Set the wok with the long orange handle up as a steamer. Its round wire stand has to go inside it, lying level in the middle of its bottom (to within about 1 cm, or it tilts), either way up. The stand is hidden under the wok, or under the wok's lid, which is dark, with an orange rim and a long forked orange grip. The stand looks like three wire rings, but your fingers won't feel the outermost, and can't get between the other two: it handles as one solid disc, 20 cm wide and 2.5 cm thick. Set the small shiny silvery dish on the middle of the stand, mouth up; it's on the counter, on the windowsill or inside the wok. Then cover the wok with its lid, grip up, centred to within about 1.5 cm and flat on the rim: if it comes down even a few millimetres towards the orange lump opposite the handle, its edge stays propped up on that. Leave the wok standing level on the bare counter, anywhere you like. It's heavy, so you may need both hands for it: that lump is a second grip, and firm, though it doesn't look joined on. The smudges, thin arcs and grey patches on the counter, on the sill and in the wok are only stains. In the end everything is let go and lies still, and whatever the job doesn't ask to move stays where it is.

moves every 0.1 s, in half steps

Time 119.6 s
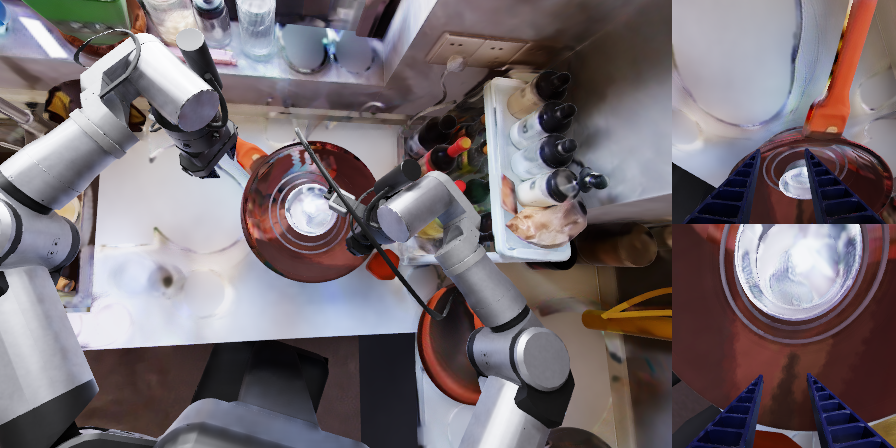C578 R545698270478597495555517582044e587619220 L473685304508599493556501583046e427614260

L492500501
L496502500e497490499
Le497490499
L494500502
hold
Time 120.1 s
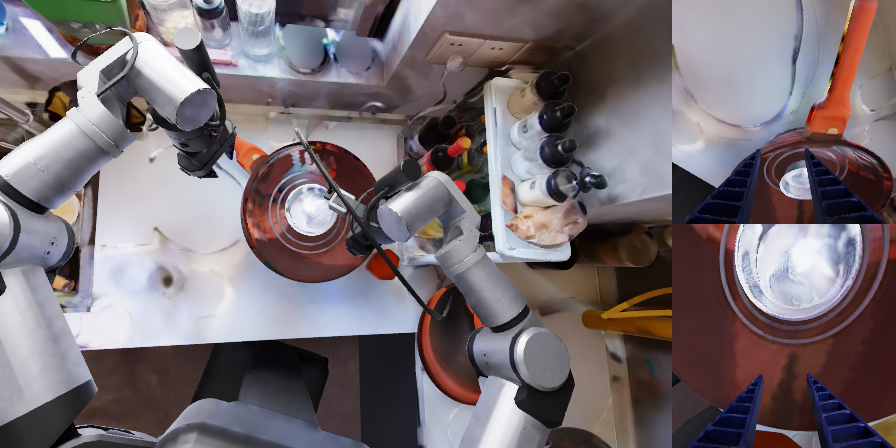C578 R545698270478597495555517582044e587619220 L473685304508599493556501583046e426613259

hold
hold
hold
hold
hold
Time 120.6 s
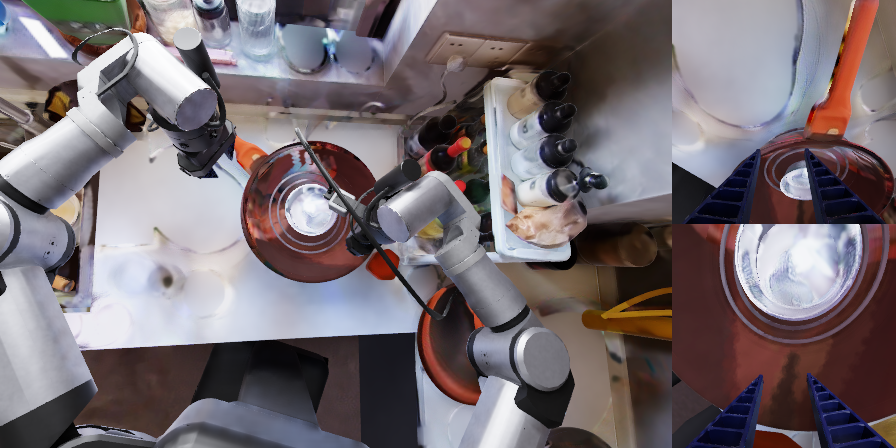C578 R545698270478597495555517582044e588618219 L473686304508599493556501583046e426613259

hold
R491486480503504501500
R483472460503510501500
R472456436503512503500
R464446422505516502500
R464446420507514501500
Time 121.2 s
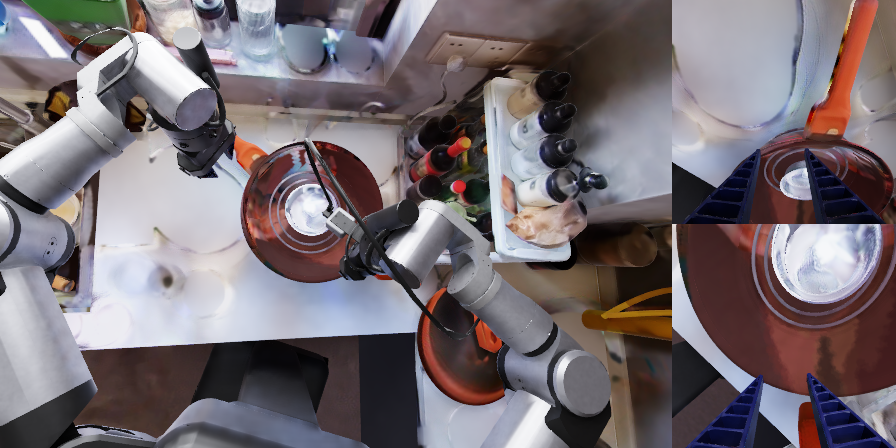C578 R539688256477597501566515574044e597613214 L473686304508599493556501583046e426612259

R465448428507512501500
R481470460504506500500
R493490490
R500500500
hold
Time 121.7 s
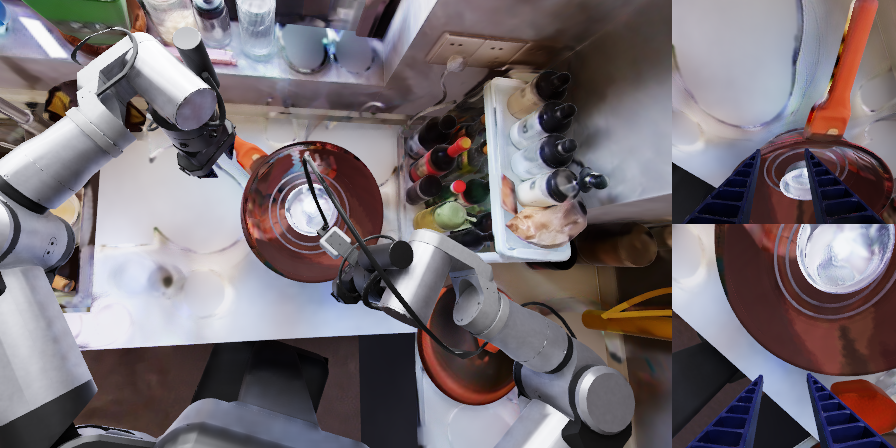C578 R536683249477597504569514571044e601610210 L473686304508599493556501583046e426612259

hold
R500500500499500503500e505506496
R499498494498498510500e514516487
R502496484496498517500e526532474
R503492477495498524500e534546462
R510490472495498528500e539554449
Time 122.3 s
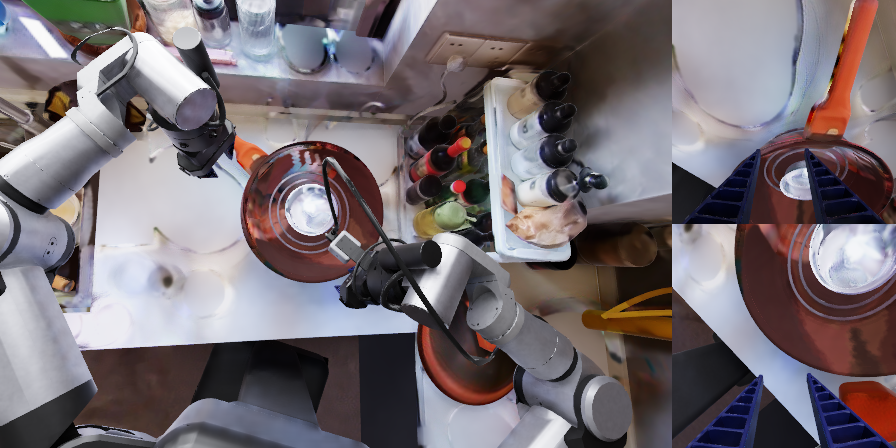C578 R536682246464593501565524572044e607617204 L473686304508599493556501583046e426612259

R522488471497498529500e542558436
R538486471499500529500e543558423
R550486470501502528500e540552411
R561488465504504524500e537544404
R570492461508504518500e531534400
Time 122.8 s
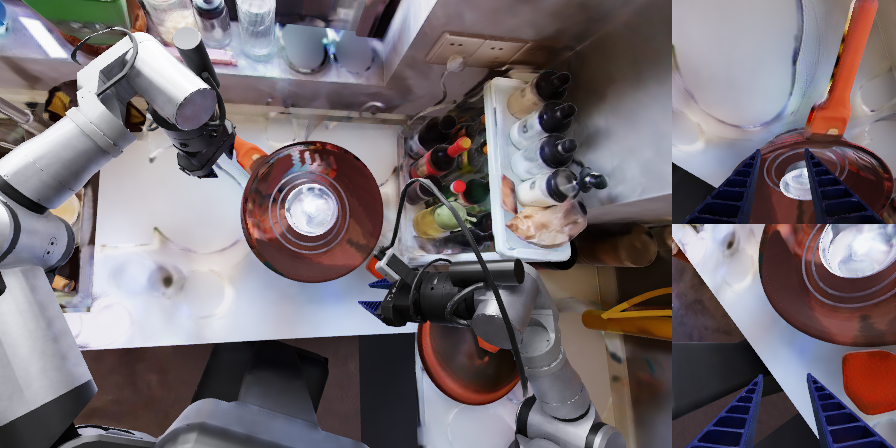C578 R549678238443582503557537573044e617629183 L473686304508599493556501583046e426612259

R573494458507502512500e524524403
R571494457506502508500e516514410
R564494457506502504500e513504418
R555496461507502501500e508498431
R539498470e505498450
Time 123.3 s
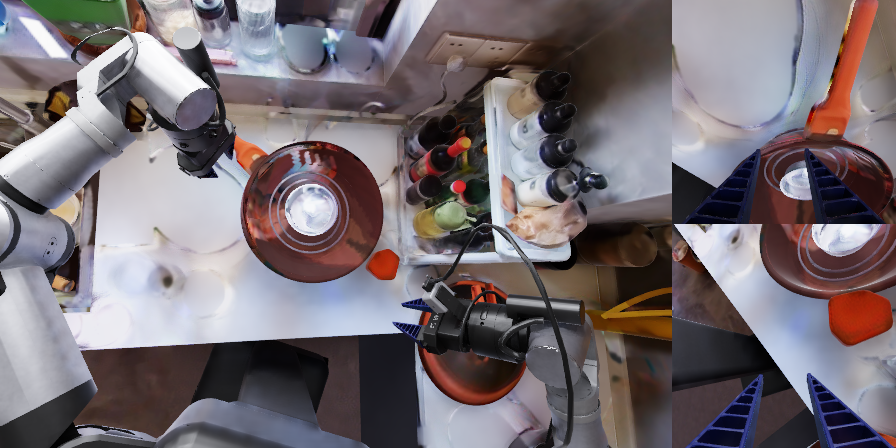C578 R565677228439579509556535575044e621632163 L473686304508599493556501583046e426612259

R522500480e502498473
R509500490e502498488
R503500497
hold
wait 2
R506502499502502499500e499502494
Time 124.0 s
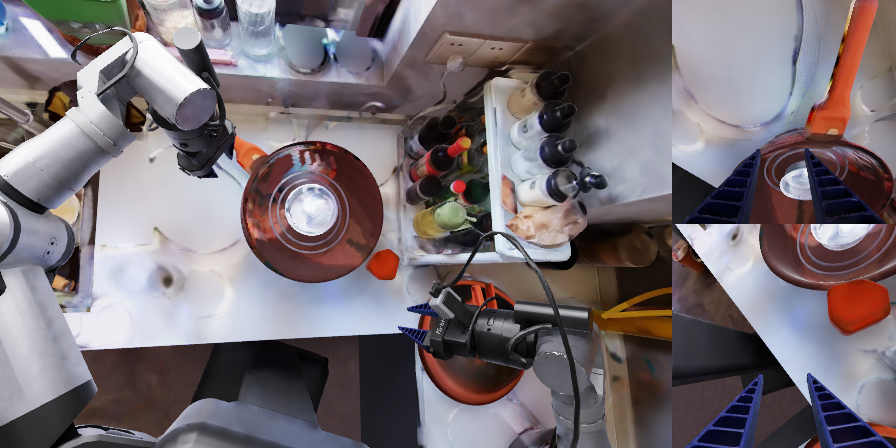C578 R567677227439579510556535575044e621632159 L473686304508599493556501583046e426612259

R524508505503510497500e498508481
R550518509505522496500e493516464
R577526508506532493500e490520446
R607532500504542489500e486520432
R631534485503548486500e481516421
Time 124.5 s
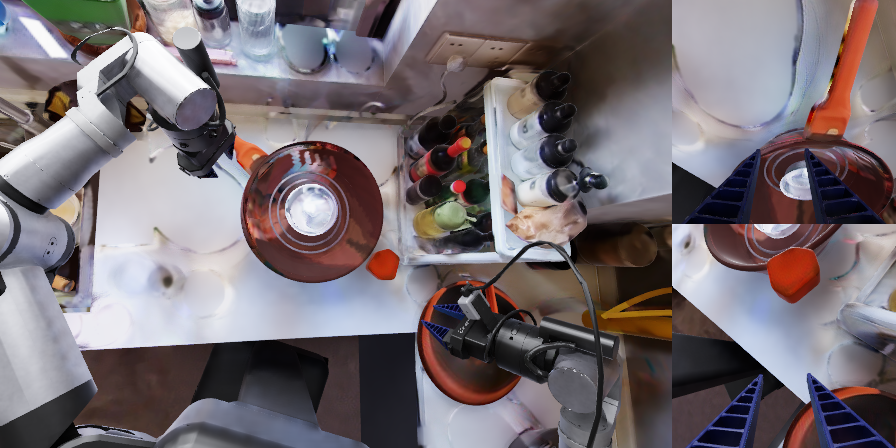C578 R587682227450582528577527559044e618635147 L473686304508599493556501583046e426612259

R650534464500552480500e476510414
R660530442498554475500e473500411
R662524420495552474500e469492413
R650514408493546475500e469486422
R630504407492540477500e472482436
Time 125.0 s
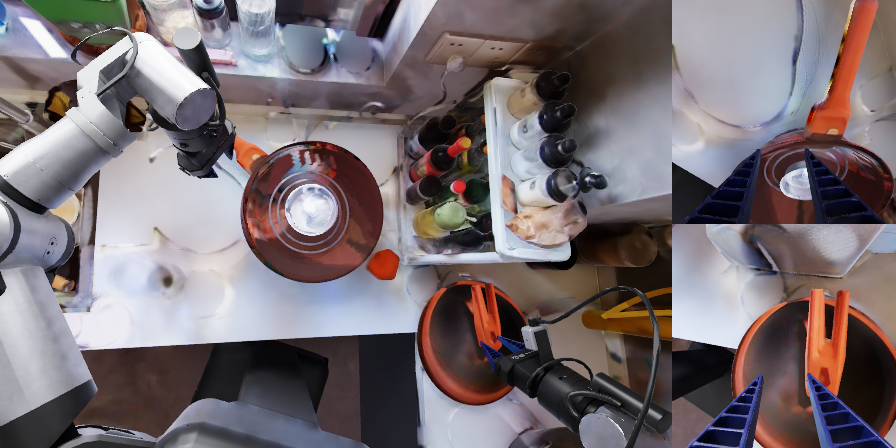C578 R627688210486591539598507519044e612634127 L473686304508599493556501583046e426612259

R597498422494530481500e477484451
R559496449494518487500e486490471
R521498478498508494500e495494489
R504500494
hold
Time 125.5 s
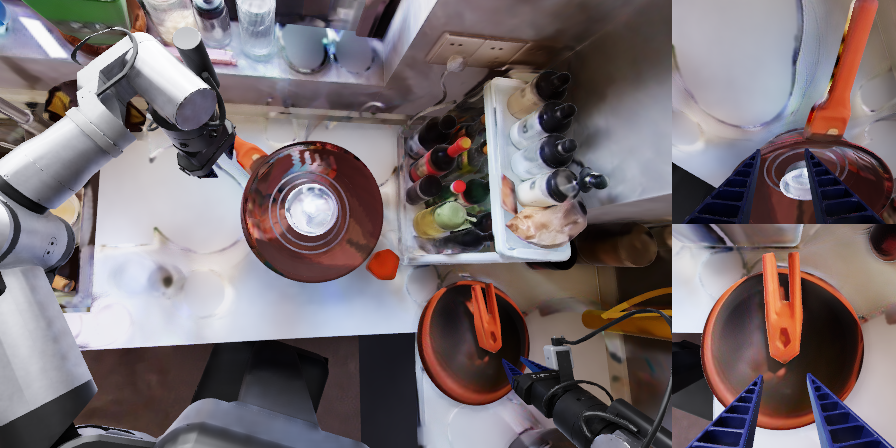C578 R637688201497593538600500507044e609632121 L473686304508599493556501583046e426612259

hold
hold
R502500499500500500529
R502500499500500500529
R502500499500500500517
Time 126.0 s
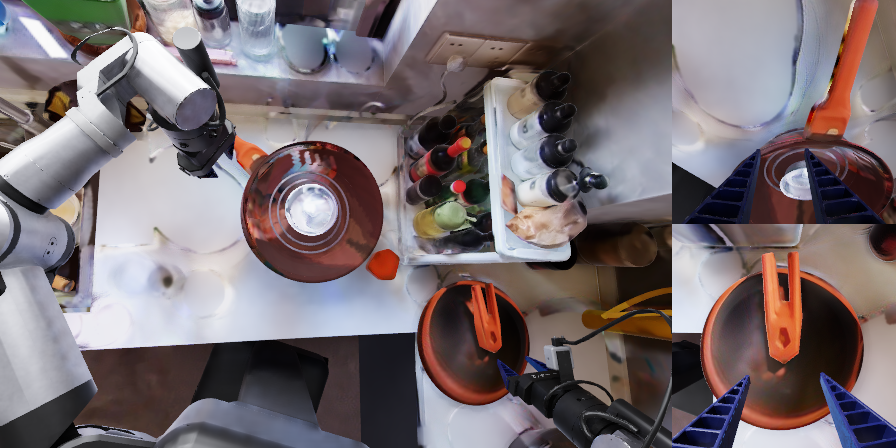C578 R637688201497593538600500507071e609632121 L473686304508599493556501583046e426612259

hold
hold
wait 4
R500512500
R500524500
R497532499
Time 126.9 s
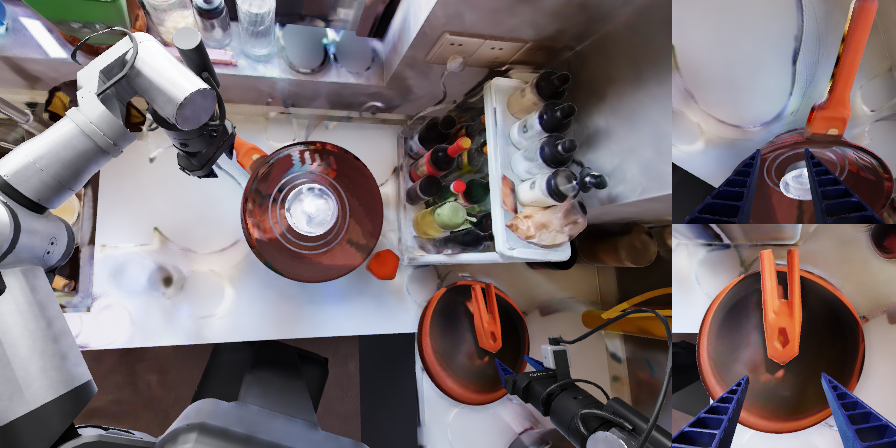C578 R637691201497593538600500507073e608633121 L473686304508599493556501583046e426612259

R498530501
R499520503
R500520504
R499524509
R498526510
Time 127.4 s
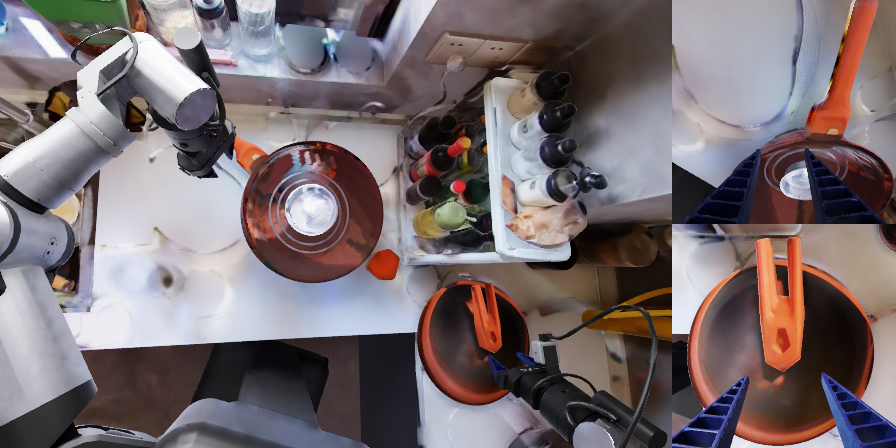C578 R637697202497593538600500507073e608635122 L473686304508599493556501583046e426612259

R498522510
R499520507
R499518507
R499516507
R499514507
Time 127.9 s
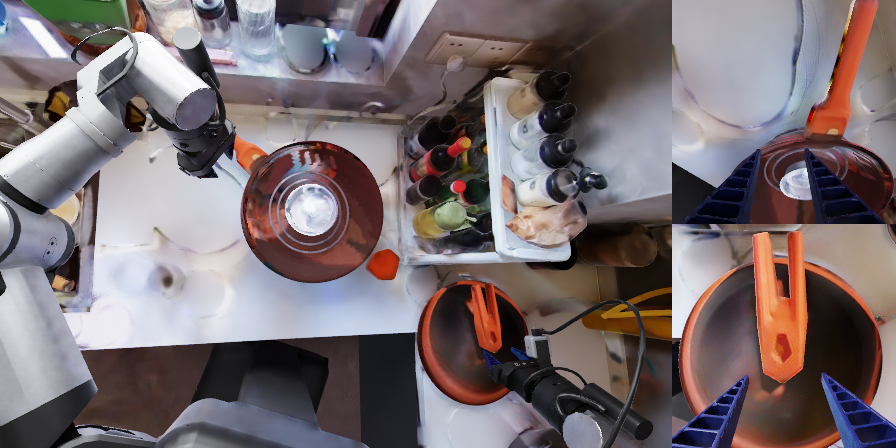C578 R637702203497593538600500507073e608637123 L473686304508599493556501583046e426612259

R499514507
R499514507
R498512505
R498510505
R498508505
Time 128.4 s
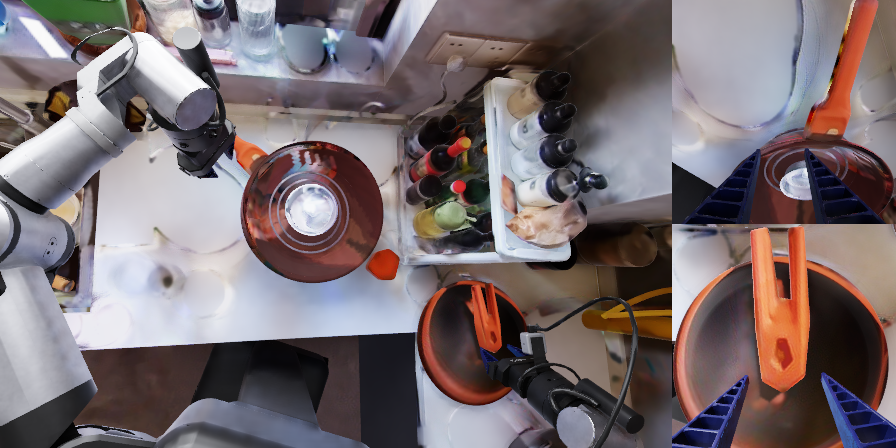C578 R637704204497593538600500507073e608638124 L473686304508599493556501583046e426612259

R500508504
R500508504
R500508504
R498506505
R498506505
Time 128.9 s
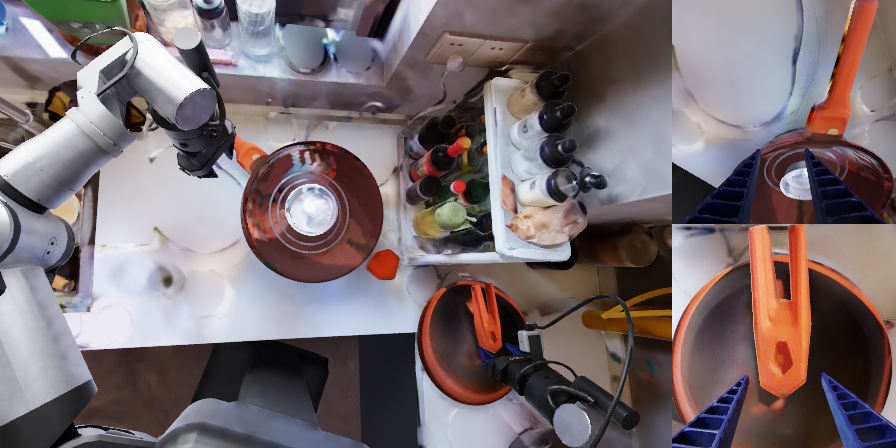C578 R637706205497593538600500507073e608639124 L473686304508599493556501583046e426612259

R498508505
R500508504
R500506504
R500506504
R498508505
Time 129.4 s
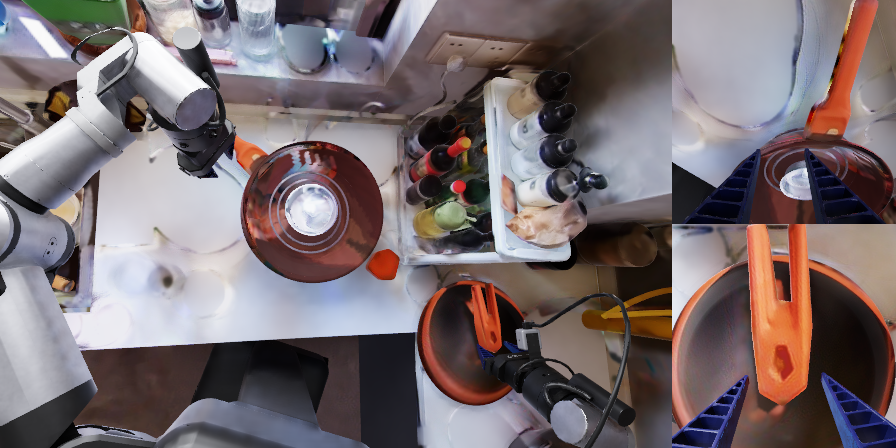C578 R637708206497593538600500507073e608640125 L473686304508599493556501583046e426612259

R498508505
R499506503
hold
hold
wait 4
R501500502500500500460
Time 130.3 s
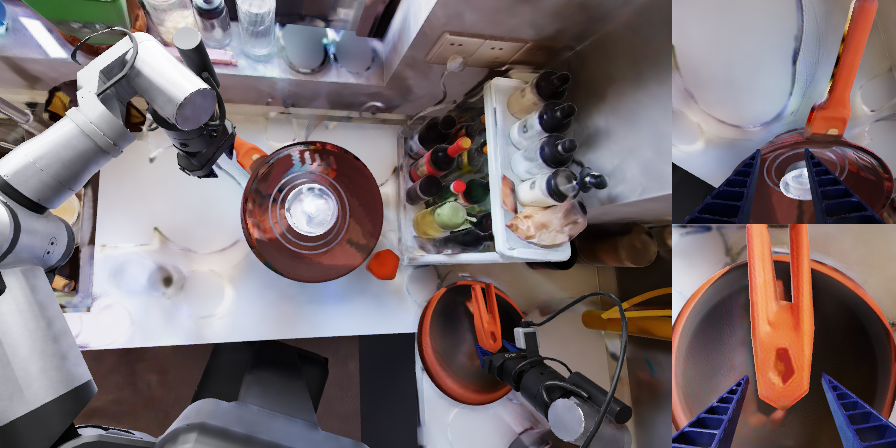C578 R637709206497593538600500507066e608640125 L473686304508599493556501583046e426612259

R501500502500500500460
R500500500500500500460
R500498500500500500460
R500498500500500500460
R500500500500500500460
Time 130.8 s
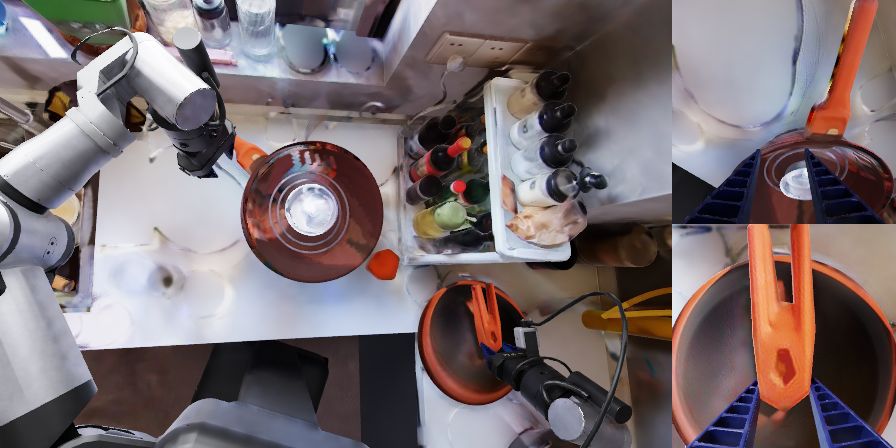C578 R637709206497593538600500507044e608640125 L473686304508599493556501583046e426612259

R496476500
R493452499500498500490
R475430498502490499490
R457424492502486499490
R446422491501482497490
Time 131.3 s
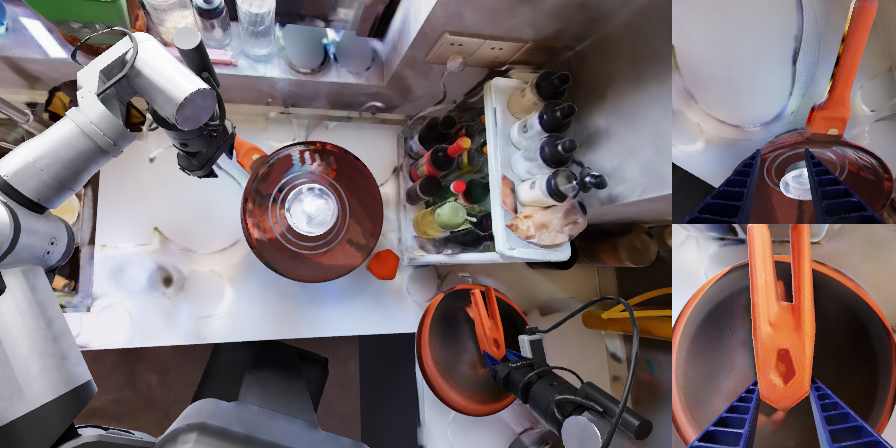C578 R629695204493593537599501514044e608635122 L473686304508599493556501583046e426612259

R446422491501482497490
R443424489502482499490
R443424489501482497490
R444424491501482497490
R444424491501482497490e509452490
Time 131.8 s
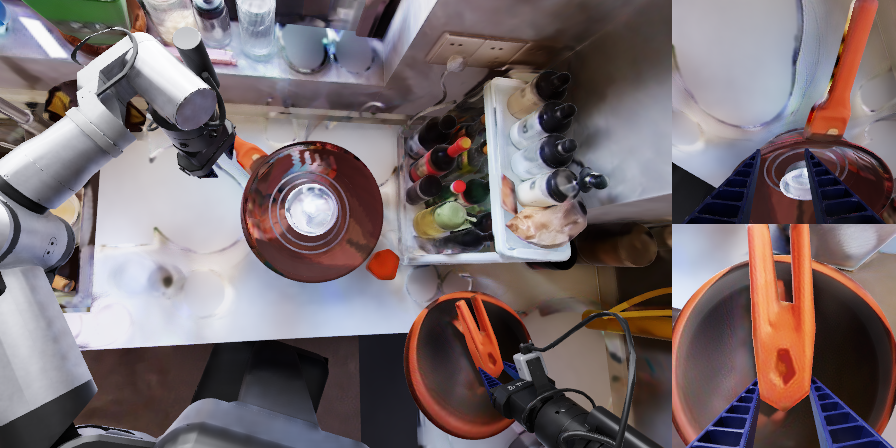C578 R614676201487593535595501530044e609629120 L473686304508599493556501583046e426612259

R445424489501484497490e508442488
R445426489501484497490
R450430489501484497490
R453434492502484499490
R475460498502490499490e503464497
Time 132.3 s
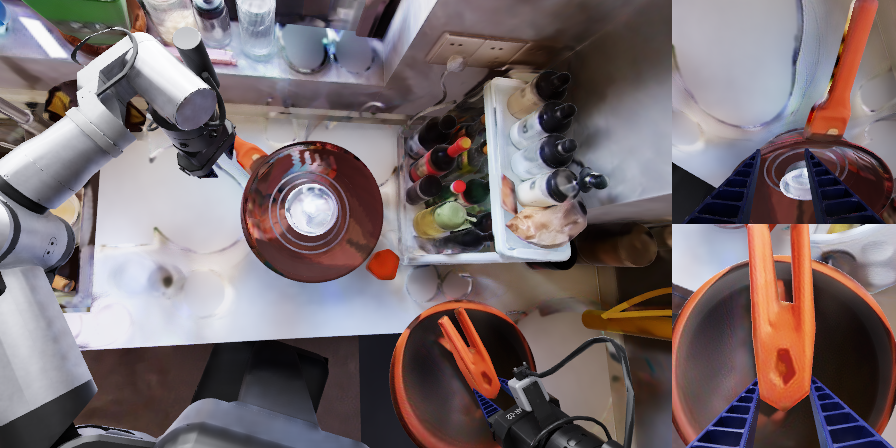C578 R600659198483593533590501543044e611620120 L473686304508599493556501583046e426612259

R496486502e498472490
hold
hold
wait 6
R497500503e500502500
R493502509503498501490e502506506
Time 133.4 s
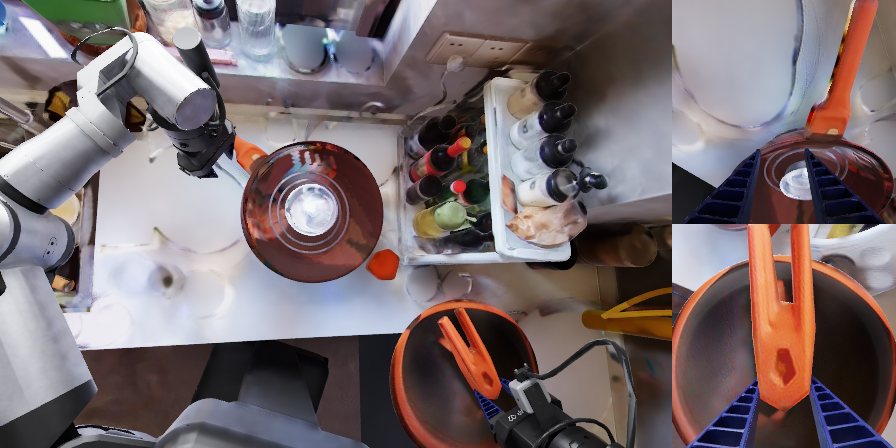C578 R599658198483593534590501544044e611617119 L473686304508599493556501583046e426612259

R484502518504494505490e507510510
R475502524505492507490e510514518
R470502530506490508490e514516527
R461502536507486510490e516518532
R455500541507484510490e519520540
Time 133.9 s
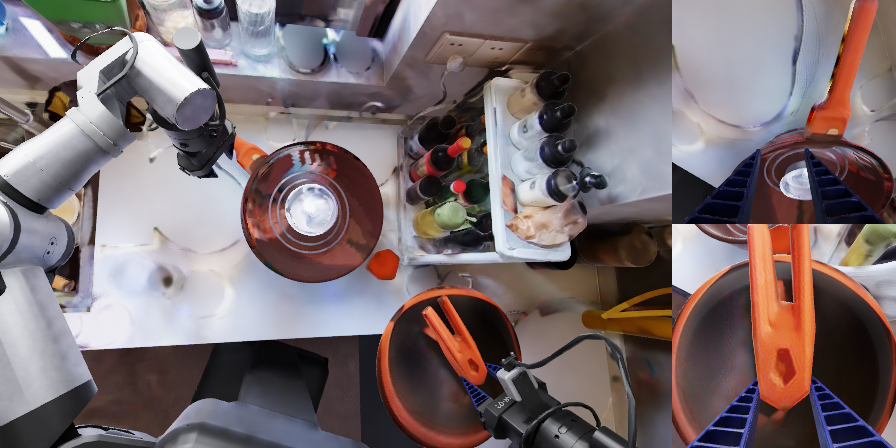C578 R592659206473589536585505552044e615620125 L473686304508599493556501583046e426612259

R447498544507480512490e522518545
R444496546507478512490e521516550
R438496544507478510490e522514556
R434494544507476510490e520512561
R432492540506474508490e519506564
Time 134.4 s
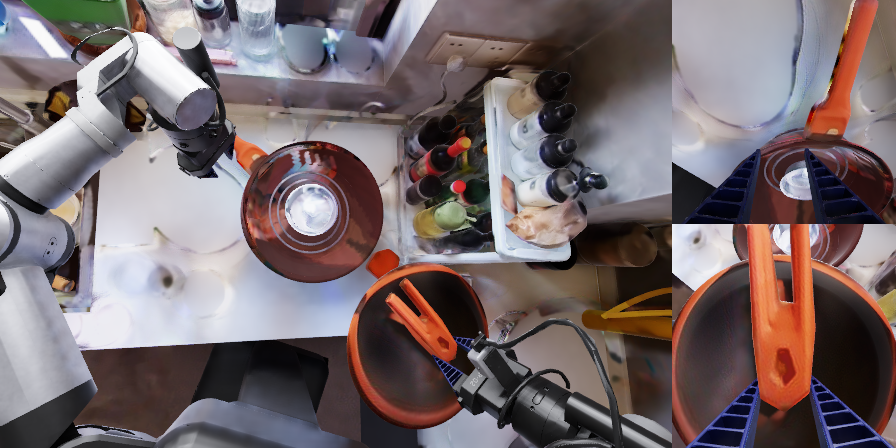C578 R576658217458584534572509568044e620623140 L473686304508599493556501583046e426612259

R431490536505474507490e518498566
R431490532504474505490e516492567
R433492526503474503490e512486569
R438492522501474502490e509480568
R442494518499476498490e507474567
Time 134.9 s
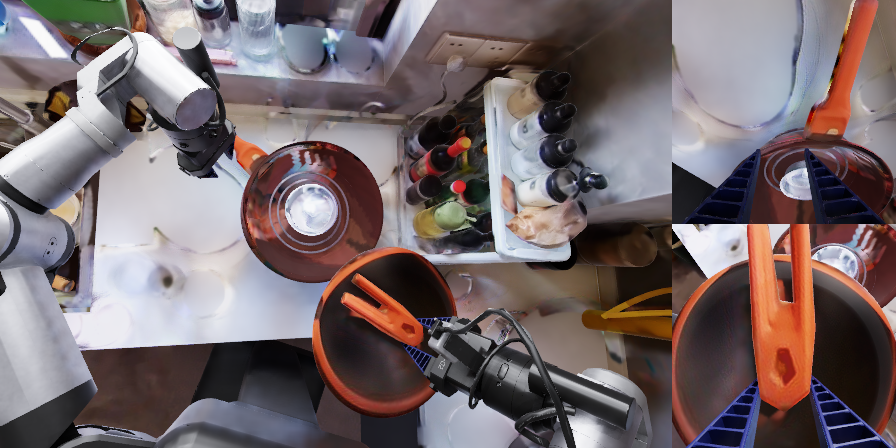C578 R560656224448582525554509583044e623620157 L473686304508599493556501583046e426612259

R447496514500478496490e504468561
R455498511499480494490e502464556
R462498508499482492490e498460551
R470500506501484491490e496458545
R476502506500488489490e495456539
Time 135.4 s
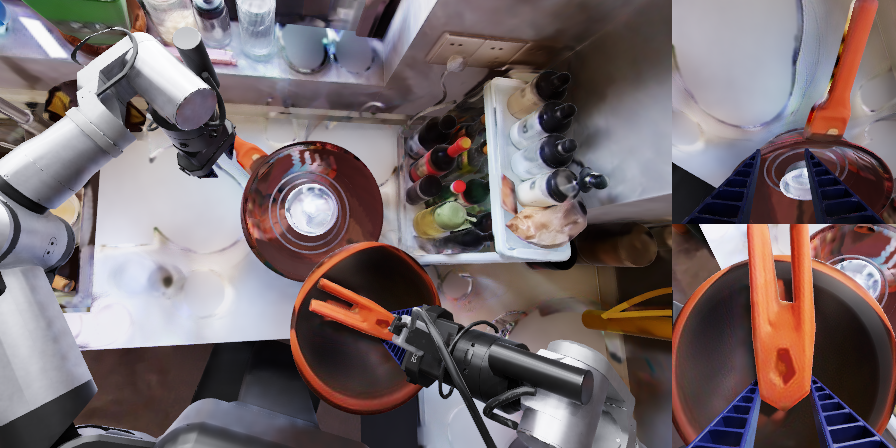C578 R550656226451586516541507591044e623610170 L473686304508599493556501583046e426612259

R483502507500490489490e492454536
R488502507500492489490e491454530
R494502507499494487490e489456526
R499502507500494489490e489458520
R503500507501496491490e490462513
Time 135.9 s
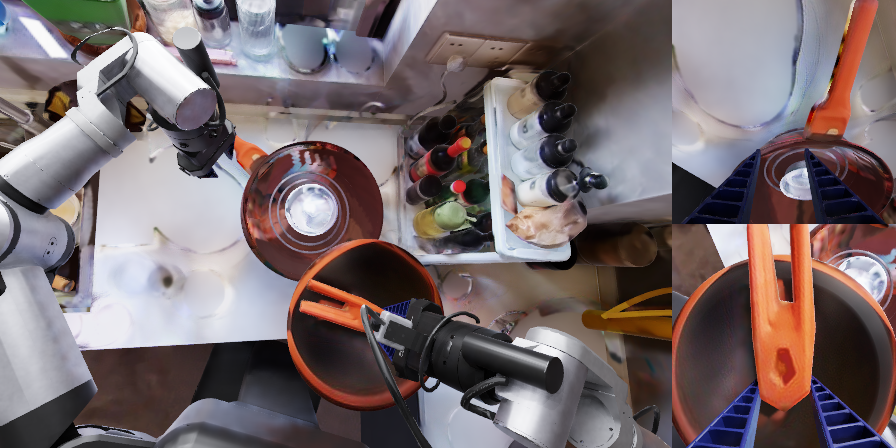C578 R548657228458590513535503593044e621600177 L473686304508599493556501583046e426612259

R505502507501500491490e491466510
R505500507501500491490e491468508
R507500506501500491490e492472506
R507498506501500493490e493480503
R504498505e496486502
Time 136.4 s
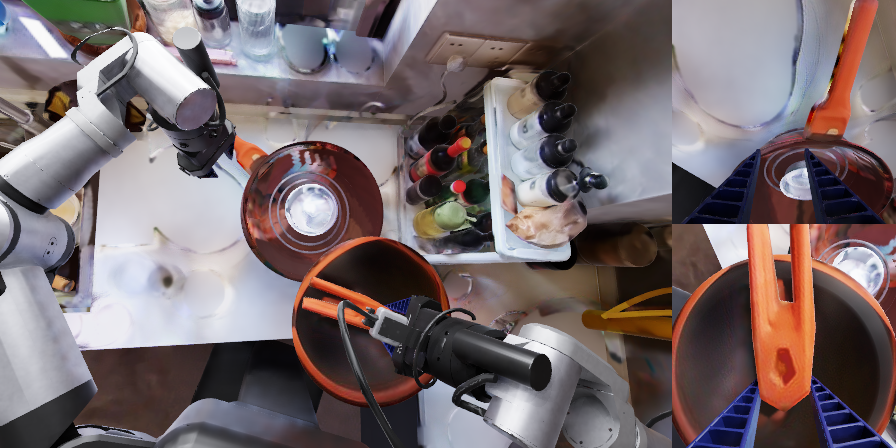C578 R549657229464593513535501594044e619593178 L473686304508599493556501583046e426612259

R503500503e497492499
Re500496500
hold
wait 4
R498498512500502500490e498502510
R491496541503510501490e492508532
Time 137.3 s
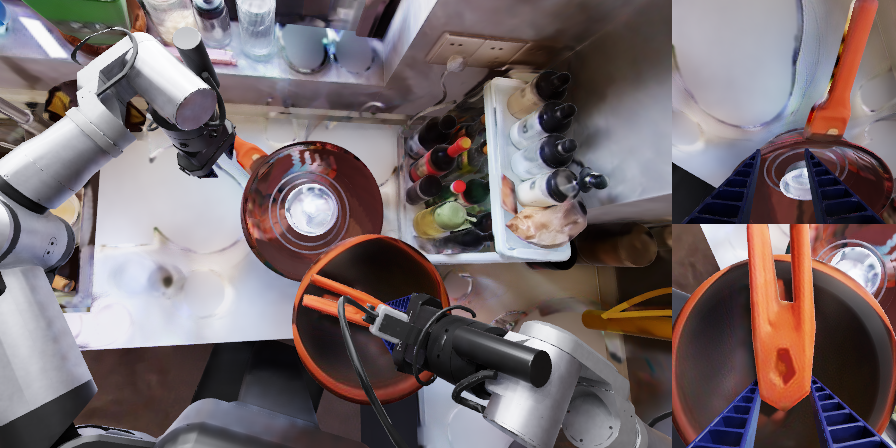C578 R549657232464592514537500593044e618593181 L473686304508599493556501583046e426612259

R486494578503518503490e483516557
R476496606502524504490e471522580
R467500627502532504490e457526597
R456506636502538504490e442528603
R451514634499540503490e426530601
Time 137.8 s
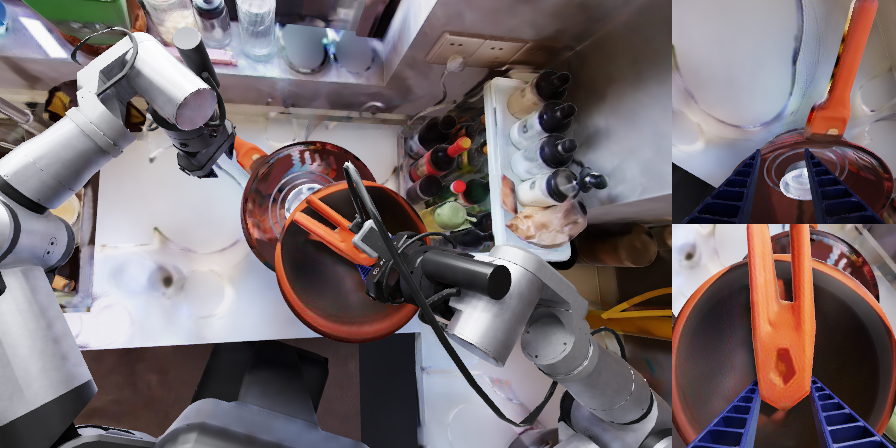C578 R540657262467591525561500579044e607599202 L473686304508599493556501583046e426612259

R446524623496540502490e415530595
R445532606496540500490e409528582
R448536587497536497490e410526569
R455532567498530494490e418522552
R467526545498524494490e435516536
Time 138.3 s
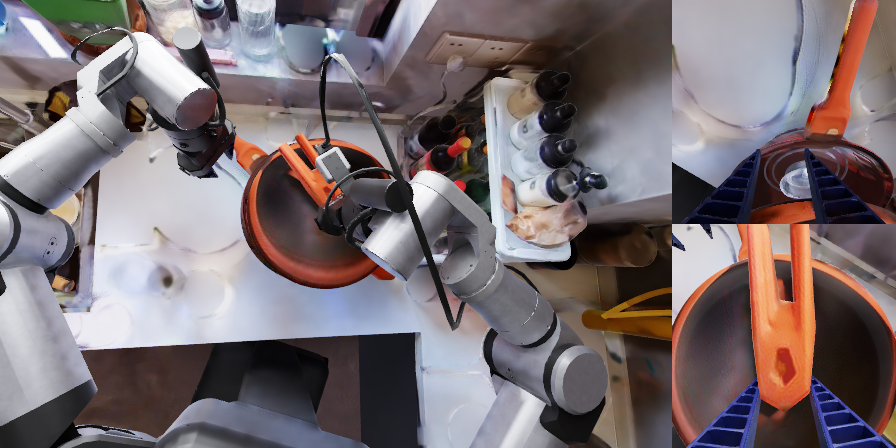C578 R527666285478592531583501555044e587606220 L473686304508599493556501583046e426612259

R481516526498514496490e460508519
R496506511e485502506
hold
hold
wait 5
R496510502
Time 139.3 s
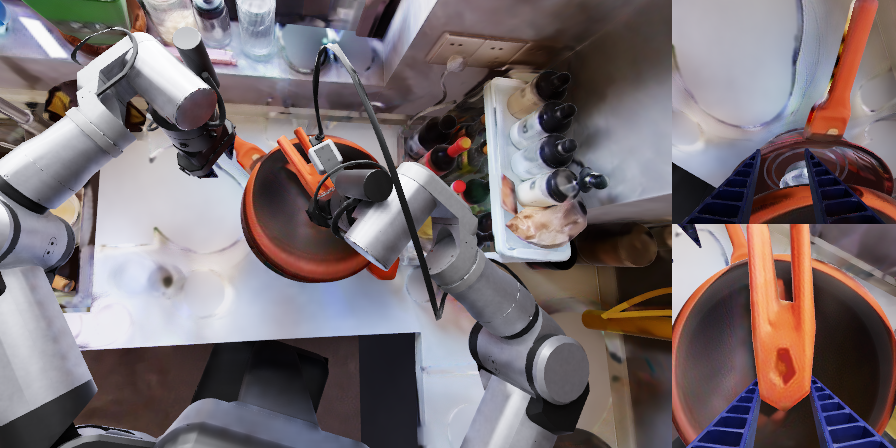C578 R525667287481593532586500552044e582607223 L473686304508599493556501583046e426612259

R493520505
R493526503
R494526502
R496518502
R498516501
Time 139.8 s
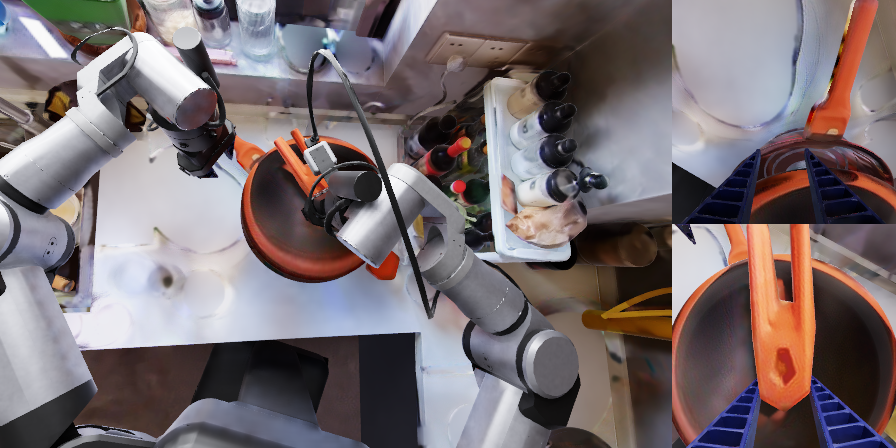C578 R524672288481593532586500552044e581609223 L473686304508599493556501583046e426612259

R500518500
R499522498
R499520498
R497516499
R499514498
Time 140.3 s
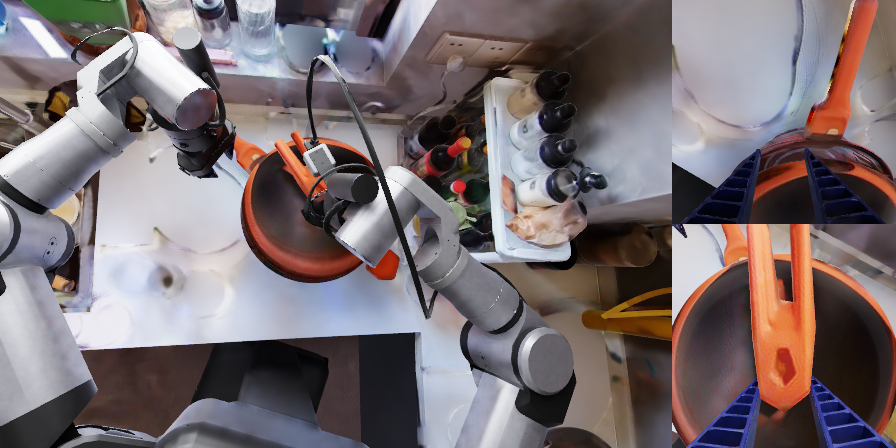C578 R524675288481593532586500552044e581611223 L473686304508599493556501583046e426612259

R499512498
R499512498
R499512498
R498512496
R498512496
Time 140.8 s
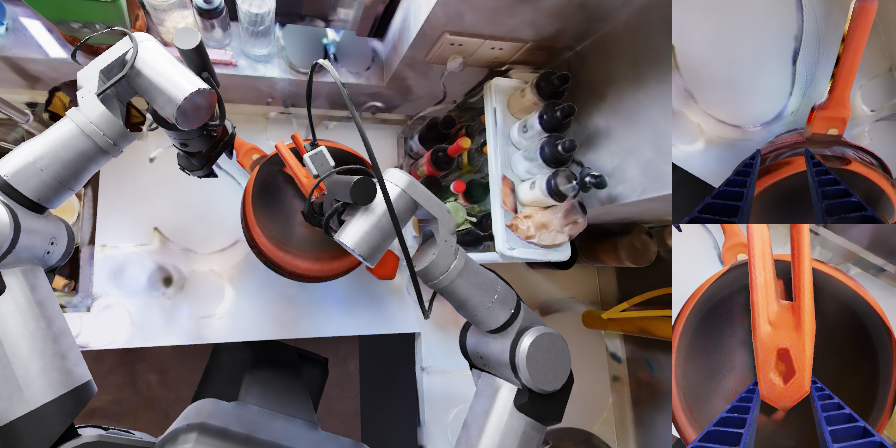C578 R524677288481593532586500552044e581612223 L473686304508599493556501583046e426612259

R499512498
R499508498
R499508498
R499510498
R499512498
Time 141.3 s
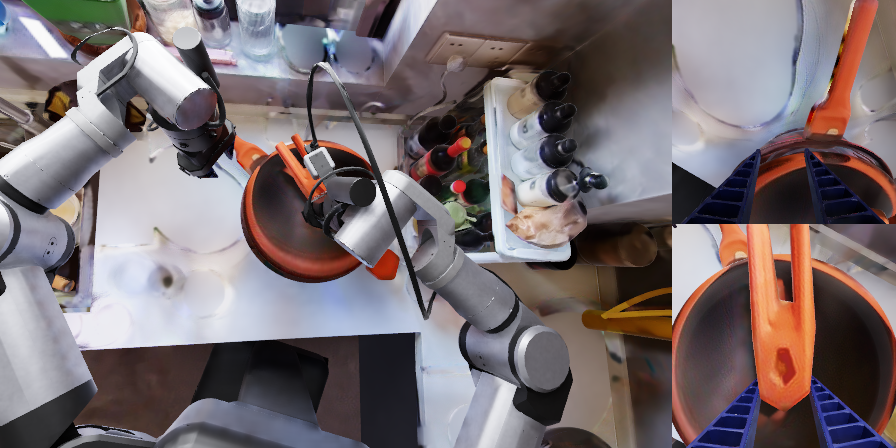C578 R525679288481593532586500551044e581613223 L473686304508599493556501583046e426612259

R498512496
R498512496
R499514494
R501516493
R503518492
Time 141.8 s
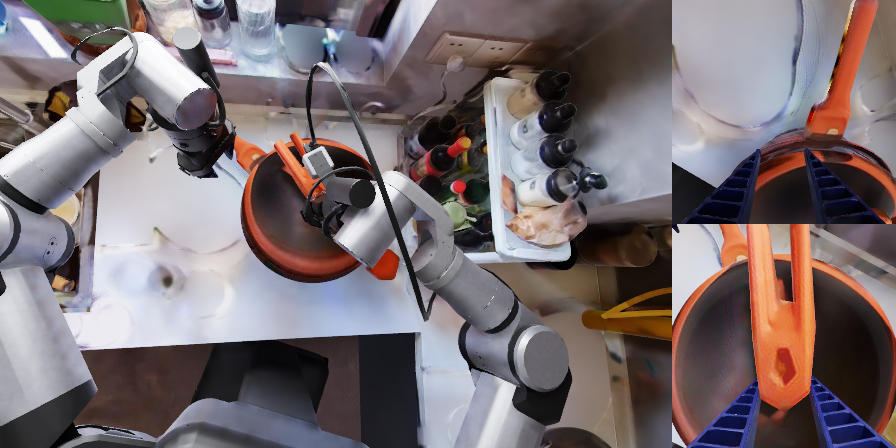C578 R524679289480592533586500552044e581613223 L473686304508599493556501583046e426612259

R503518492
R505518491
R504518489
R504518489
R504518489
R504518489
R504518489
R504518489
R506514489
R506510489
R508508488
R506504489
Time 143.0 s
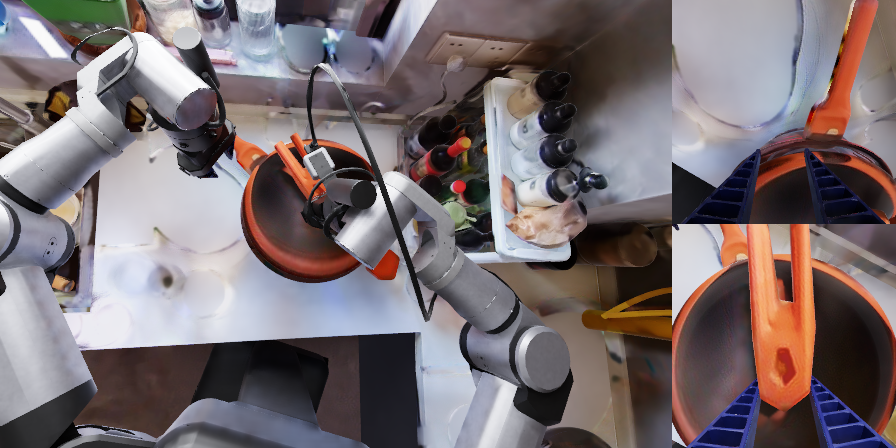C578 R525679288480592533586500552044e582613223 L473686304508599493556501583046e426612259

R505506491
R504508494
R502510495
R502512495
R500514496
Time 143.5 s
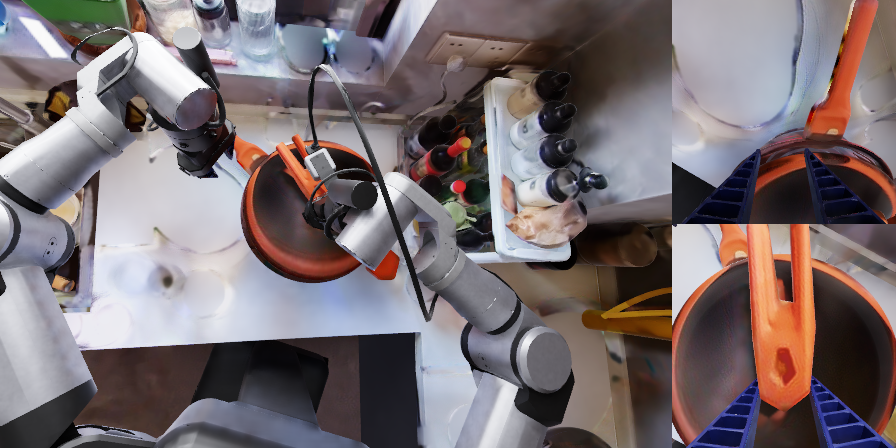C578 R525679288481593533586500552044e582613223 L473686304508599493556501583046e426612259

R500516496
R498510496
R499506498
R499506498
R499506498
R499506498
R499504498
R499504498
R499504498
R499504498498500501530
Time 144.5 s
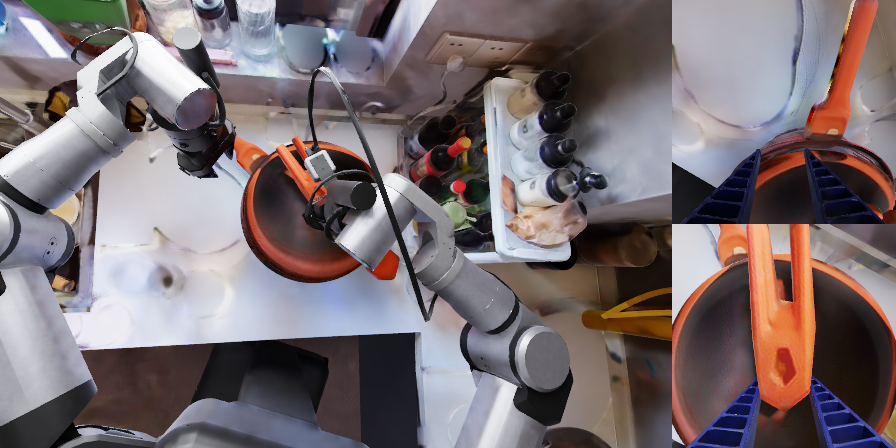C578 R525680288481593532586500552046e582613223 L473686304508599493556501583046e426612259

R499504498498500501530
R499504498498500501525
R501502497498500501506
hold
hold
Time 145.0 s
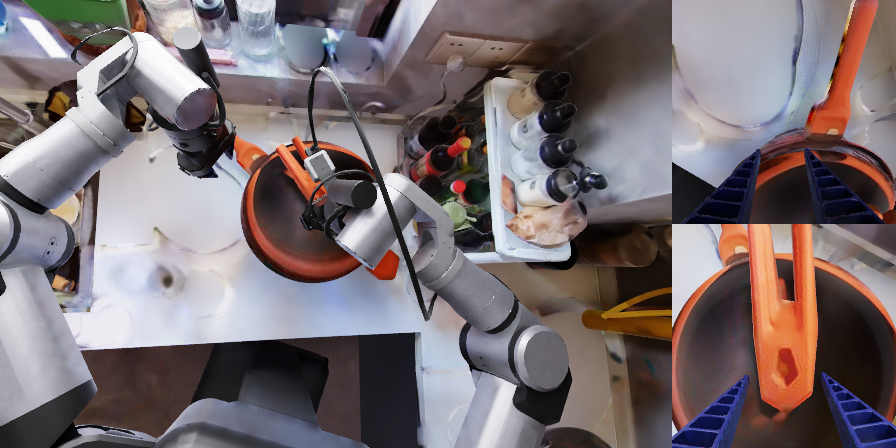C578 R525681288480593531586501552072e583613222 L473686304508599493556501583046e426612259

hold
R506480493
R509458485
R515432478
R520418472
R526410469
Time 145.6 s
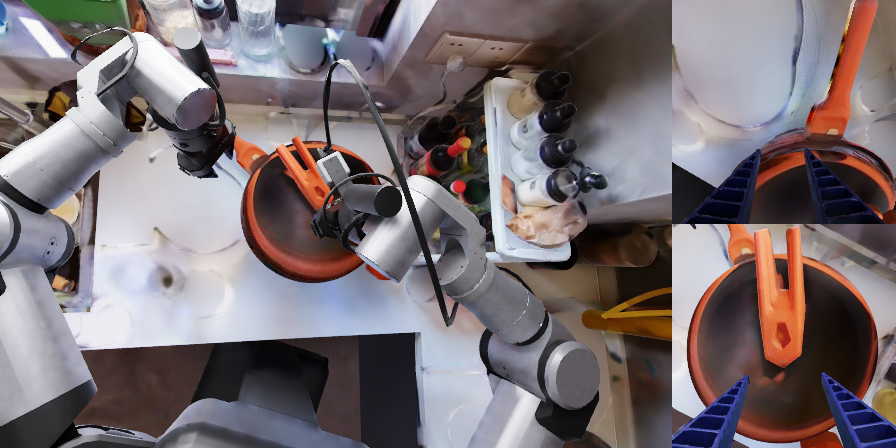C578 R529667282480593531586502551072e588607220 L473686304508599493556501583046e426612259

R529410466
R529416466
R526422469
R520436476
R518446481
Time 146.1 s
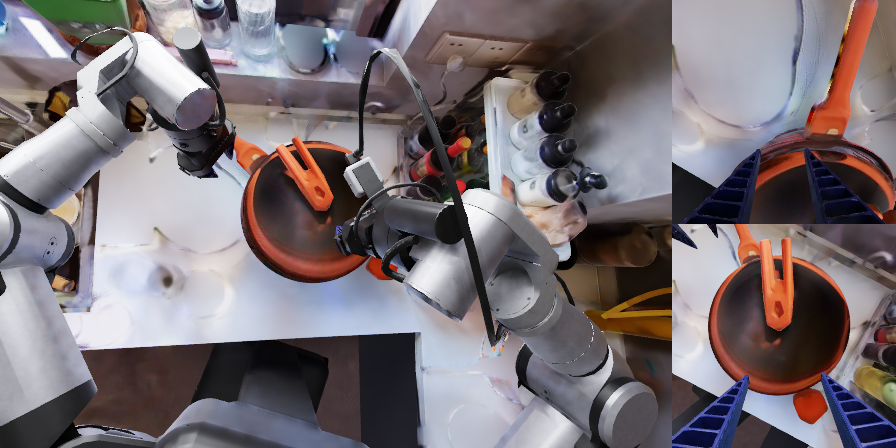C578 R536648274480593531586502551072e594598215 L473686304508599493556501583046e426612259

R509470490
R501488497
hold
hold
hold
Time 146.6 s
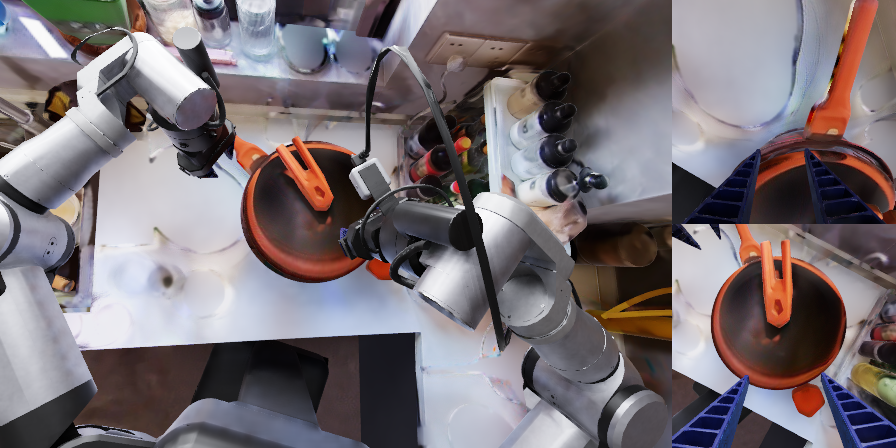C578 R537646273480593531586501552072e595596214 L473686304508599493556501583046e426612259

hold
hold
hold
hold
hold
